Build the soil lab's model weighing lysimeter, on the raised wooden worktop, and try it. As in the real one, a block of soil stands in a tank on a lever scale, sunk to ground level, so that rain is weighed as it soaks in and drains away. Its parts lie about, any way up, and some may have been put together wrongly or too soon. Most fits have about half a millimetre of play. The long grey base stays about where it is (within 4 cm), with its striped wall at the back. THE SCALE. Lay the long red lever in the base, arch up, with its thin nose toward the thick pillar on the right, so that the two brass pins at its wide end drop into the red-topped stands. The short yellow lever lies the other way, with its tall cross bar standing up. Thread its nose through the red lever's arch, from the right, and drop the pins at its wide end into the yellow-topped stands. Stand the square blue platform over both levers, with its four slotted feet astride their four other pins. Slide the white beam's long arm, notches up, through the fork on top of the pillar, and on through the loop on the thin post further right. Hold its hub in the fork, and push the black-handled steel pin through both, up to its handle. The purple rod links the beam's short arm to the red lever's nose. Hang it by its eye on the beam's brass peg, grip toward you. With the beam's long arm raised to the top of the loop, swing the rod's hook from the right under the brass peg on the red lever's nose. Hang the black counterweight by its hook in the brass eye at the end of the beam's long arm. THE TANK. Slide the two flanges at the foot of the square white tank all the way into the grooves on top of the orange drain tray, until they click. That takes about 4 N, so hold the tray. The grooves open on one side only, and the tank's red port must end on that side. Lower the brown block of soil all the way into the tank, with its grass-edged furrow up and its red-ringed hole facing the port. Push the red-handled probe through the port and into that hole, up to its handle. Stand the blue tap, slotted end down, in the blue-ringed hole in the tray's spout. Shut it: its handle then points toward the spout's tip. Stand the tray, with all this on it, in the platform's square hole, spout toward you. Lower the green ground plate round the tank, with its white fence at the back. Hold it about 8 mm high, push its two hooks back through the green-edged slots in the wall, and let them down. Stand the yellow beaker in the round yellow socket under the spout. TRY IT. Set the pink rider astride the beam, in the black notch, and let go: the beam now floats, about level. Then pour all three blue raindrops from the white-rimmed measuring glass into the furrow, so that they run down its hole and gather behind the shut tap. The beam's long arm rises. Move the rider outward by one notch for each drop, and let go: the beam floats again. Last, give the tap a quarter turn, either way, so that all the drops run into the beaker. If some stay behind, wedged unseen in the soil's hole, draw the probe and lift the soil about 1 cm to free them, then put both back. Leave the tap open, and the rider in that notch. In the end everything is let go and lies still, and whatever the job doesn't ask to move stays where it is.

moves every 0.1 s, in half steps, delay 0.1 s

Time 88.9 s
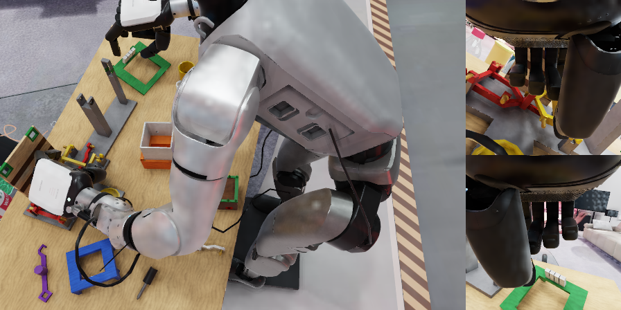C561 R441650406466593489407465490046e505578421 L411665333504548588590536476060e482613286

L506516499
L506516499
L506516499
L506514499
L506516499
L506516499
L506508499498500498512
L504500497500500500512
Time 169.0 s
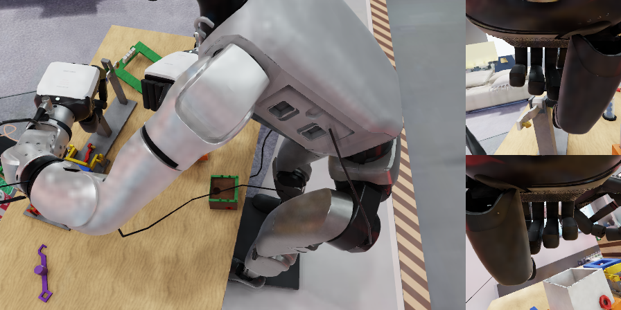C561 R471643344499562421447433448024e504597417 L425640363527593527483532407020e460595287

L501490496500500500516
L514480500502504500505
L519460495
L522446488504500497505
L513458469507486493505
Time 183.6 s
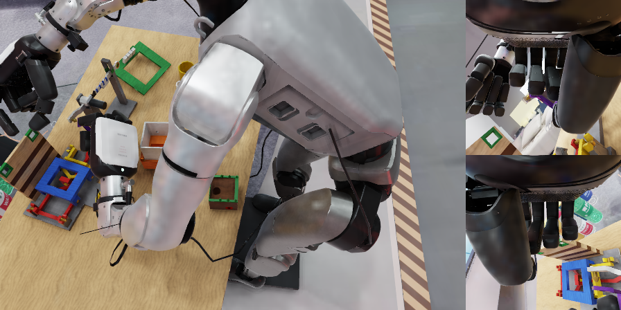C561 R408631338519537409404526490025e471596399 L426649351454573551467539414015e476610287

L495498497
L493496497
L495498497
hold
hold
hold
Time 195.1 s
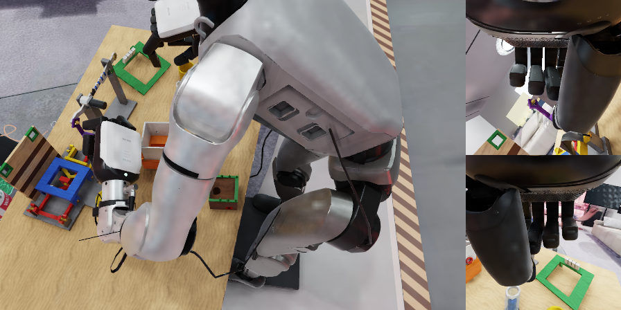C561 R467646396474596497406474479032e507573421 L428649348451574546464531412027e477609283

R579538538529492493500
R598548542533492490500
R583538539529494489500
R587540536528494487500
R595542533531492489500
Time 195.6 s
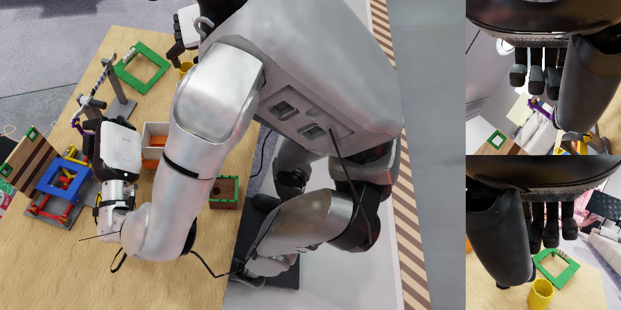C561 R478651401472595512407476472032e511583421 L428649348451574546464531412027e477609283

R597542533533490492500
R551520524527488504500
R559522523526486500500
R584530516527486493500
R604538515529486489500
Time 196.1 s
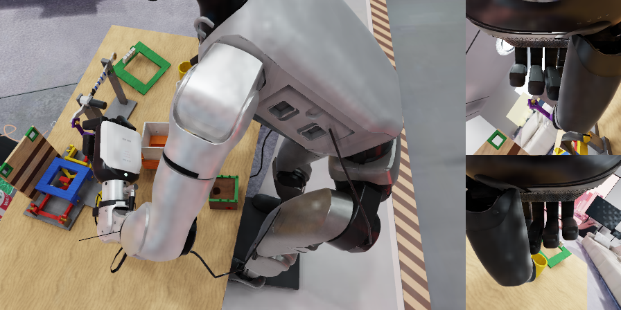C561 R491658406471591529408482466032e522590418 L428649348451574546464531412027e477609283

R585528512523486490500
R583520509520484489500
R584514502516486489500
R585512498516488487500
R577510497512488488500
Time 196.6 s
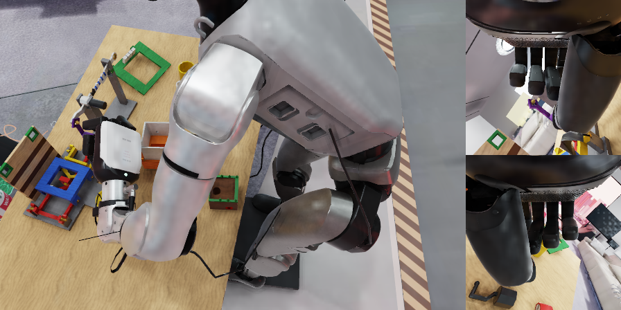C561 R501662409469585543409486461033e533594412 L428649348451574546464531412027e477609283

R570508494510488486500
R565508491506488485500
R559512488504490485500
R557516487501492484500
R556520485499492484500
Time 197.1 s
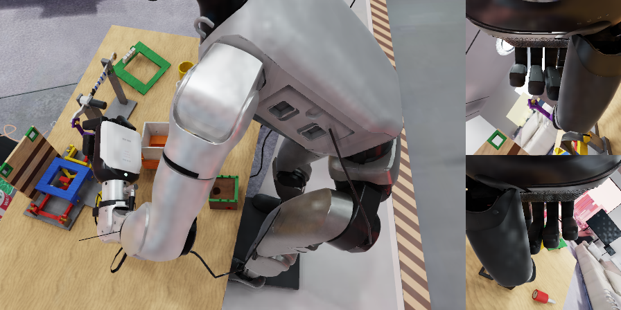C561 R505663411467581548410489458033e538595408 L428649348451574546464531412027e477609283

R554520485499492484500e525490482
R554522485499492484500e529490479
R550514484498490486500
R546510484497492484500
R550508484497494482500
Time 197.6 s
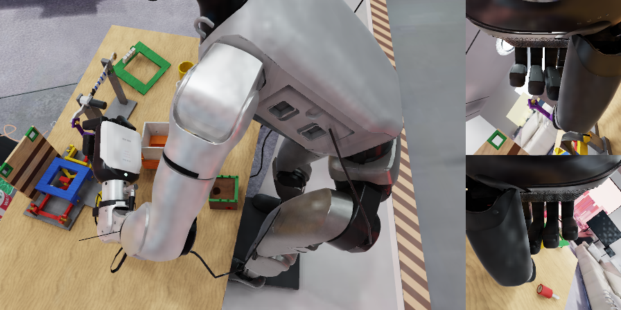C561 R506665411466580549411489457033e541596405 L428649348451574546464531412027e477609283

R550506482497494482500
R550506484495494485500
R550506482495494485500
R538506486496494488500
R523504490499496492500
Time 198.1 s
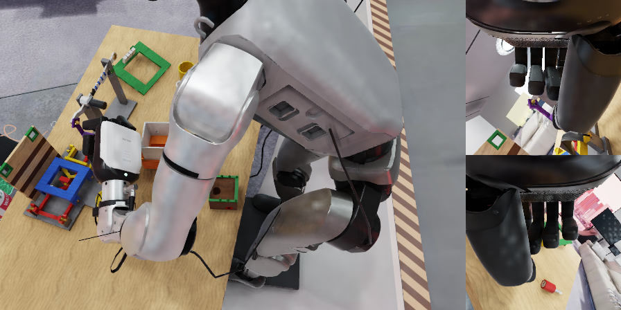C561 R510666410469583547411493455033e541595405 L428649348451574546464531412027e477609283

R513502494
R508500497
R504500501
hold
hold
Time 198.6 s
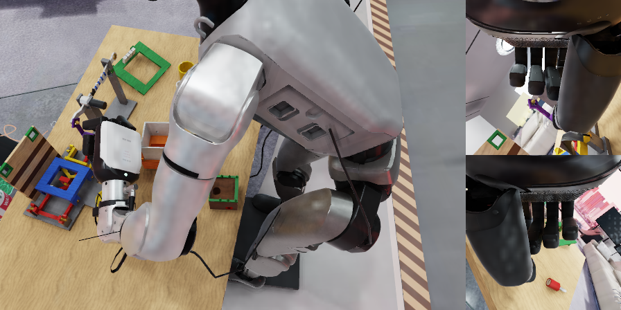C561 R512666409471583547411495454034e542595405 L428649348451574546464531412027e477609283

hold
R499506504500500500508
R497510509500500500508
R494518513500500500506
R492522515
R494518513e508506488
R496514513e510502488
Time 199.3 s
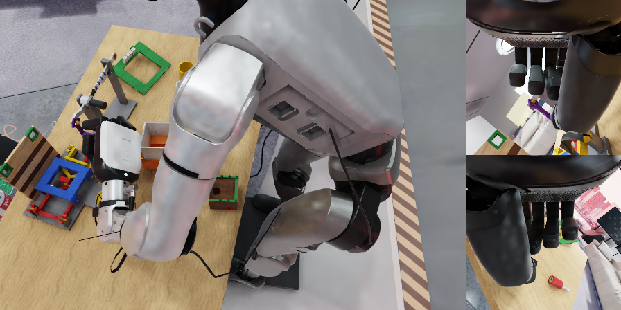C561 R512669411471584546411495454036e541596405 L428649348451574546464531412027e477609283

R491512510
R488514512
R491512510
R493508509
R493508509
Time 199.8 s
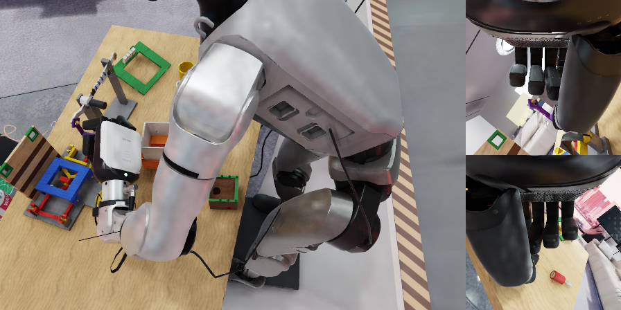C561 R511672412471584546412495454036e542597403 L428649348451574546464531412027e477609283

R493508509
R493506509e509502490
R495504509502502502460e509498490
R495502507502500500460
R497502509502500500485
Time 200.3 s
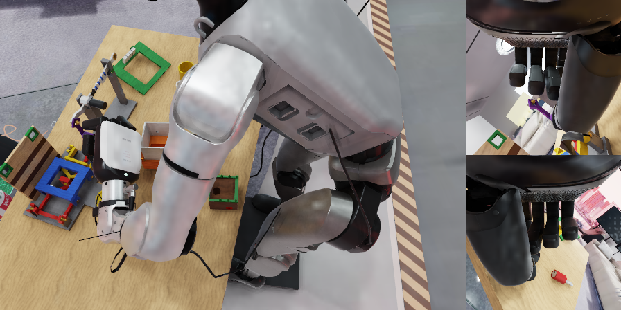C561 R510673412470584546412494453022e543598402 L428649348451574546464531412027e477609283

R497502509502502500485
R499502508502504500485
R497502507
R497502507
R499502508
R499502508
R499502508
R499502506
R499502506
R499502506
R495476509500504500490
R490450512500508498490
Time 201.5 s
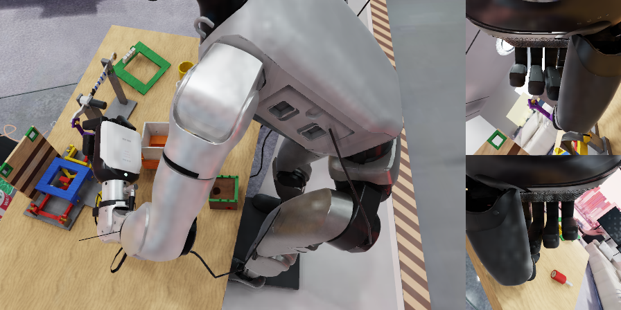C561 R511672413472584546411495454022e542596404 L428649348451574546464531412027e477609283

R467444522496520499490
R439452522492532501490
R430464528486542502490
R434466529484544501490
R438470529478546500490
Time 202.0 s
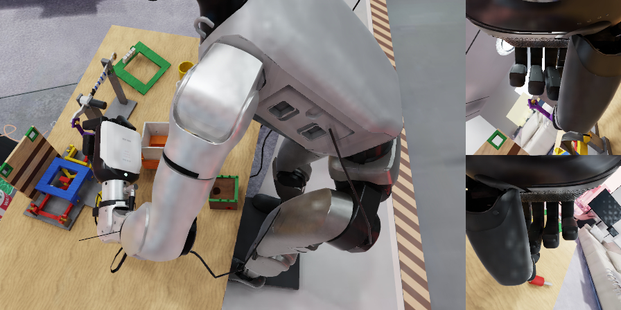C561 R502663419485588546403497474022e538586412 L428649348451574546464531412027e477609283

R438470527476544502490
R436472519472542505490
R433474513468540505490
R430474508465536508490
R428472504463534510490
